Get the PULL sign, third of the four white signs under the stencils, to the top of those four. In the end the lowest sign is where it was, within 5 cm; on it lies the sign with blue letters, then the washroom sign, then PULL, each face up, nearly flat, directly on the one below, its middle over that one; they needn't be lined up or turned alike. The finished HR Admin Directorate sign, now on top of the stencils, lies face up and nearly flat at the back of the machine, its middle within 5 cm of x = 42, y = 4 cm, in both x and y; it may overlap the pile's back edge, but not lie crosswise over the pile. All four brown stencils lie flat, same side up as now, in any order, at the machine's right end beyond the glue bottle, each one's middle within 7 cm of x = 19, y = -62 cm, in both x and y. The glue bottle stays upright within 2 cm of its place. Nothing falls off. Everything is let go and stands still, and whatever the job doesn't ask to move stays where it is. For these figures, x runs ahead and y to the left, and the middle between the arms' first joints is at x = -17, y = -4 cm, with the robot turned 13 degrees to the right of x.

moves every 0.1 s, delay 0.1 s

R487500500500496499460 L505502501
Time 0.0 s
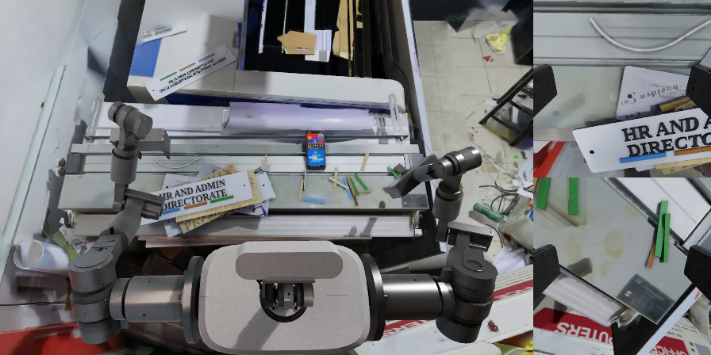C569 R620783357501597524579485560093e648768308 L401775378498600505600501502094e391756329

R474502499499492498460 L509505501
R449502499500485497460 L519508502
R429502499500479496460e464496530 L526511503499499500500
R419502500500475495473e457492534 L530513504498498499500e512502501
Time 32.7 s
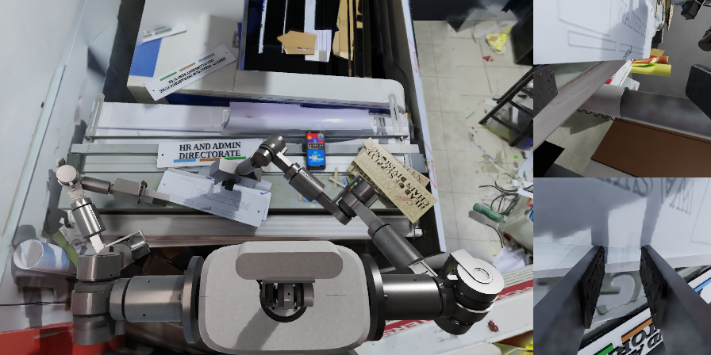C569 R456802363445584505417445507025e568758321 L411795341591540488540408496094e377778288

R524483487502509509500 L509486495496503513460
R538484476502513513500 L519488500493504519460
R547489469504515515520 L529496505493506523477e503493523
R549492466505517517520e568554439 L535504507494508525492e506491529
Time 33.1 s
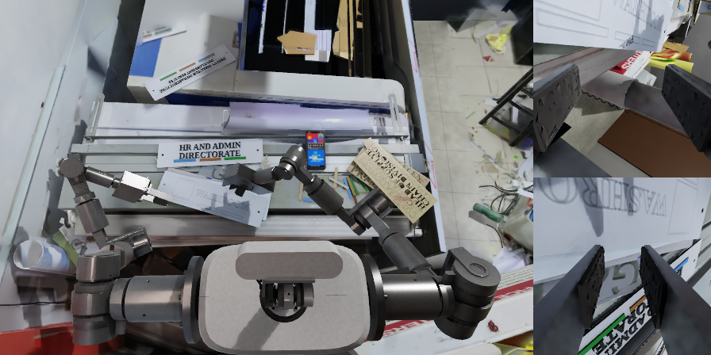C569 R470794355433572519431430518041e586773308 L418790340576561478562422502054e380776294

R545498460507518519500e566549420 L535506507497508526466
R543503458510518518500 L535505508499507527468
R540506453510517518500 L534504508500507527488
R537506452510518518500 L533503508500508527500e523481542
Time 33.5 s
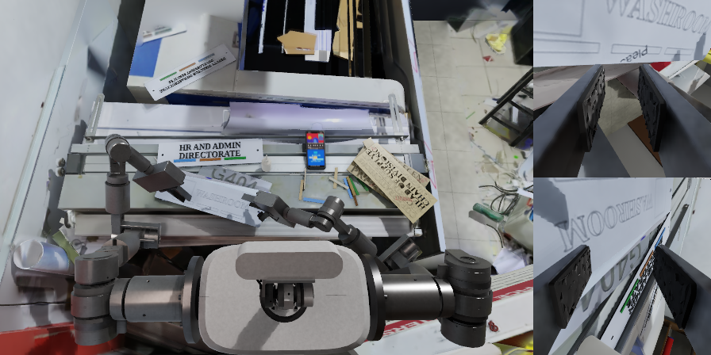C569 R488792338424545547460411522045e611788269 L433793343543585468589454496021e388772309

R533511453512517517500 L532507506501507525500e521481536
R529515455513516517500 L529512504503507523500
R520523462513513515500 L526516500504506520500
R510527468514511513500 L524519498505505516500
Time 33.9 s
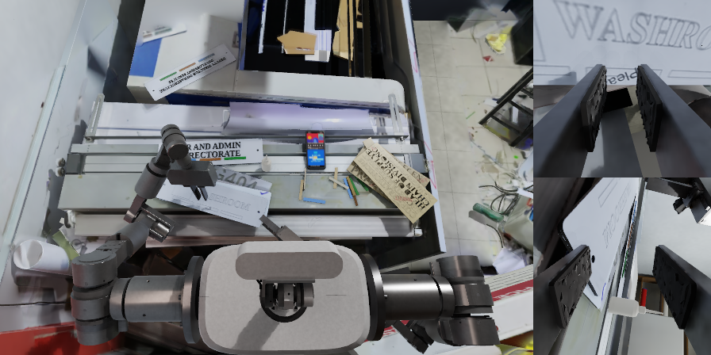C569 R501798321431514571489401508045e620784223 L446798345508595469598487486020e399766321

R505521478511508510500 L517515498504504511500e511494510
R501515486507505506500 L511510498502502507500e502492510
R501507495504502503500 L504505500501501504500
L501500500
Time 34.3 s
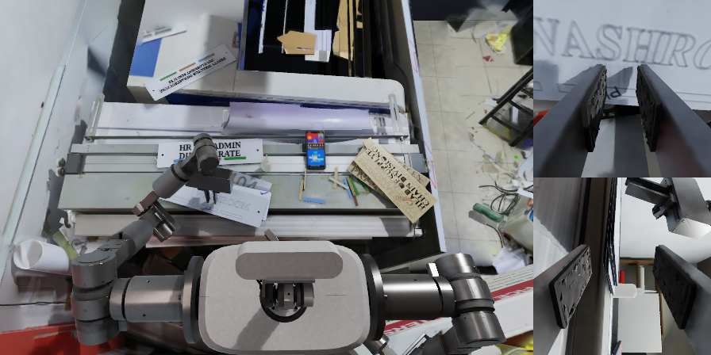C569 R502806314436498577500400497045e611777207 L451803344495596472598500481020e404765324

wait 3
L499501500
L499502500
L500503500
L500503500e492496503
L500502500e491495504
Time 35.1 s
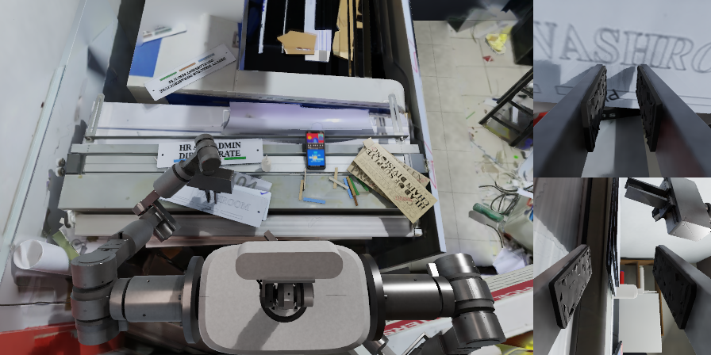C569 R502806314436498577500400497045e610777206 L451804344495596473598500482020e404764325

L499501501
L500502500
L500503500
L500503500
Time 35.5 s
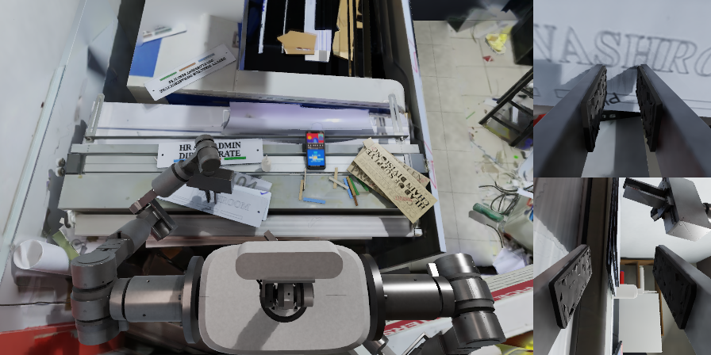C569 R502806314436498577500400497045e610777206 L451804345495596473598500482020e402763325

L500502500
L500502500
L500502500
L500502500
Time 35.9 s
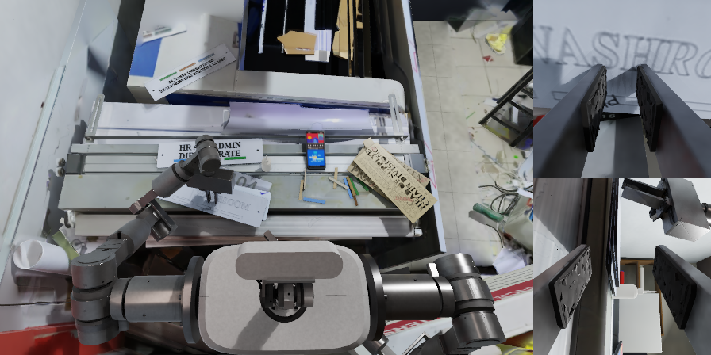C569 R502806314436498577500400497045e610777206 L451805345495596473598500482020e402764325

L500503500
L500503500
L500502500
L500502500
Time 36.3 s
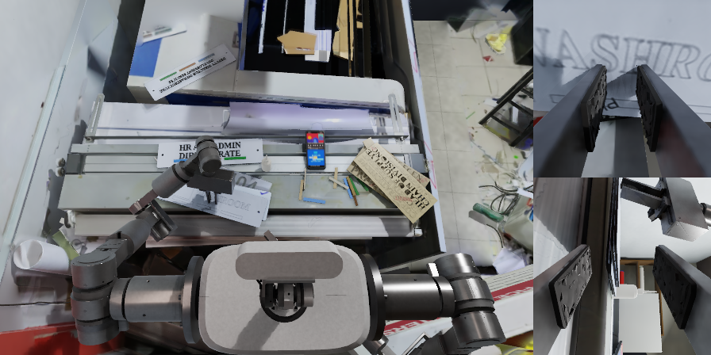C569 R502806314436498577500400497045e610777206 L452806345495596473598500482020e402764325

L500500500
L500500500
L500500500
L500499500
L499498500
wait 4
L502499496500499500500
L505497493500498500500
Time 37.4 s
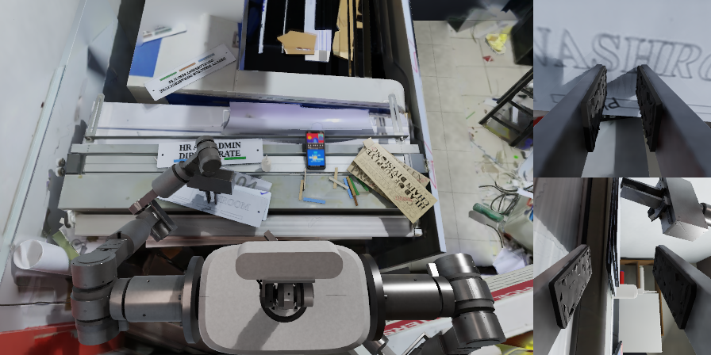C569 R502806314436498577500400497045e610777206 L451805344494596473598501483020e402764324

L504497485500498500500
L502498477500498500500
L498500471
L495501467
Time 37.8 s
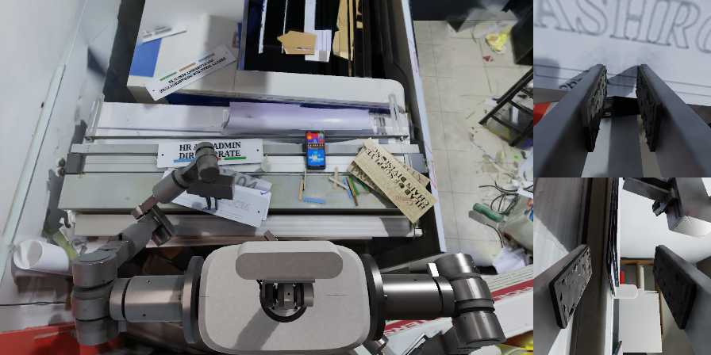C569 R502806314436498577500400497045e610777206 L452804335496596473599501486020e402768321

L495501473e489507490
L496502481e488503495
L498503491
L500505497
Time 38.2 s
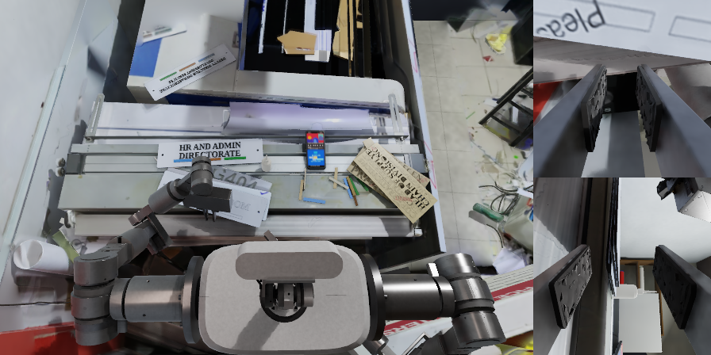C569 R502806314436498577500400497045e610777206 L451805327495596473599501485020e399771317

L500506500
L500506500
L500503502
L501501504
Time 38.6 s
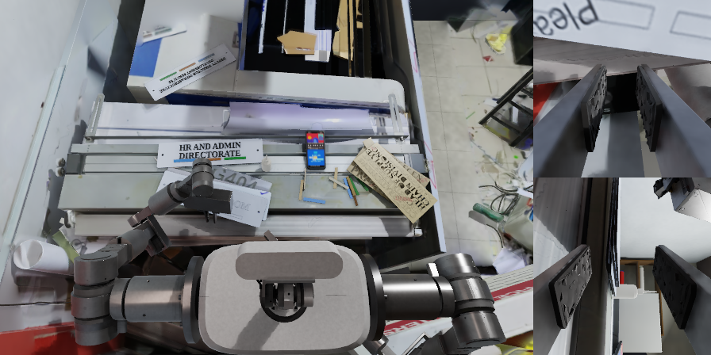C569 R502806314436498577500400497045e610777206 L451807327495596472599500485020e399771316

L502500507
L502500510
L502500511
L502499510
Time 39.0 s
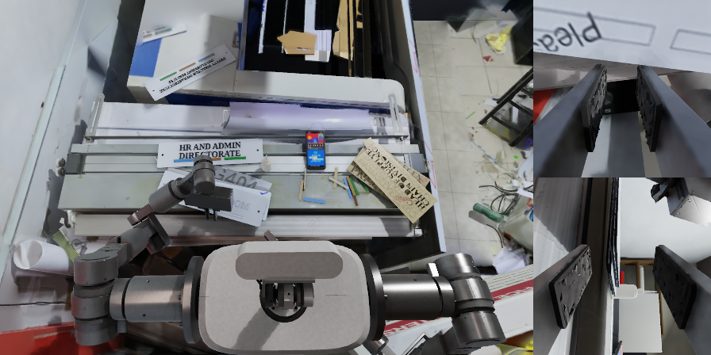C569 R502806314436498577500400497045e610777206 L451807330495596472599501485020e399770318

L502499510
L502500510
L502500510
L503500511
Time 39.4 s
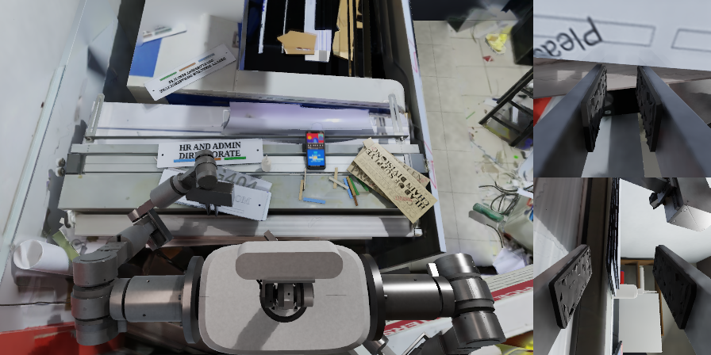C569 R502806314436498577500400497045e610777206 L452807334495596472599501485020e400768320

L503499511
L502499510
L502500508
L501500506
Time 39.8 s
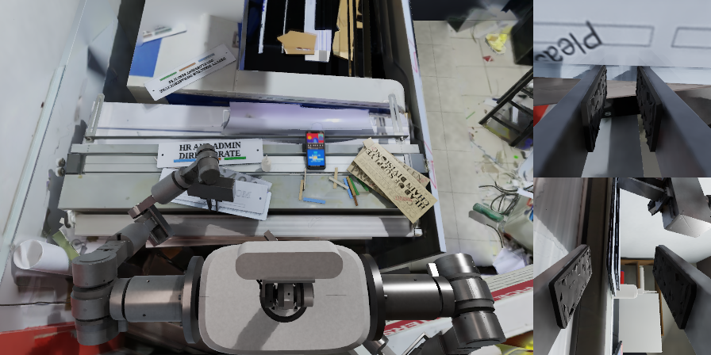C569 R502806314436498577500400497045e610777206 L453807338495596472599501485020e401766322

L500500501500500501500
L500501497501500503500
L504501496
L508500496
